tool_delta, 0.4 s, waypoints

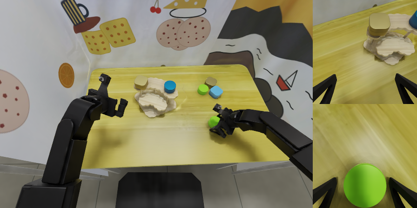R 295 648 266, -37 89 27, 58 0 81, 87. L -169 479 301, 25 71 66, 94 0 -35, 98. Base. Camera 668, 0 86 50, 100 0 0

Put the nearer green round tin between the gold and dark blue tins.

R504500501500501500501 L500500500500500500502 B500500500
